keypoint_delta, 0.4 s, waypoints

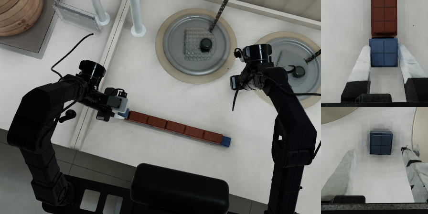R 274 915 298, -4 96 28, 99 0 14, 53. L -126 921 193, 62 77 -16, -26 1 -96, 31. Camera 967, 0 97 22, 100 0 0

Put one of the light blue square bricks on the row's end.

R501530505506501498497501495 L503507498504500510497500487
